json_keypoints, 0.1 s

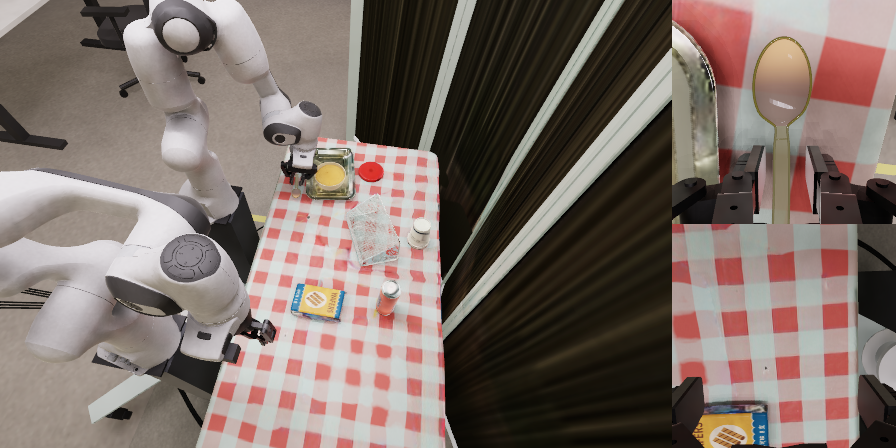R 333 -256 301, -1 -2 -100, -100 2 1, 85. L 257 388 25, -20 -5 -98, -95 -21 21, 24. Camera 554 -424 1023, -10 54 -83, 98 19 0
{"right": {"points": [333.8, -254.3, 420.6, 385.5, -257.3, 300.3, 280.6, -255.4, 301.0]}, "left": {"points": [281.8, 393.9, 142.6, 236.2, 383.5, 29.9, 278.4, 392.8, 20.6]}}

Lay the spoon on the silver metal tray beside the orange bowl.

{"left": {"points": [284.0, 394.5, 139.6, 249.9, 386.5, 24.4, 269.3, 390.8, 20.2]}}
